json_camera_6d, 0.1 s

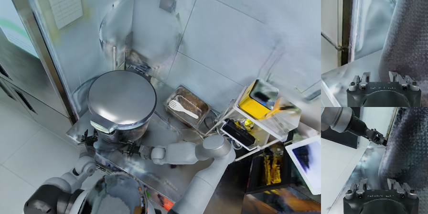R -263 244 1116, -88 -9 47, 30 -87 39, 47. L -446 144 1136, -23 -53 82, 97 -22 12, 46. Camera 1189, 21 -52 -83
{"right": {"position": [-0.263, 0.244, 1.116], "rotation": [-0.369, -0.481, -0.795, 0.298, -0.872, 0.389], "gripper": 0.047}, "left": {"position": [-0.446, 0.144, 1.136], "rotation": [-0.116, -0.819, -0.561, 0.967, -0.222, 0.125], "gripper": 0.046}}

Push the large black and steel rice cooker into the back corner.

{"right": {"position": [-0.253, 0.208, 1.121], "rotation": [-0.357, -0.473, -0.805, 0.354, -0.866, 0.352], "gripper": 0.051}, "left": {"position": [-0.426, 0.133, 1.133], "rotation": [-0.132, -0.813, -0.567, 0.974, -0.213, 0.079], "gripper": 0.051}}
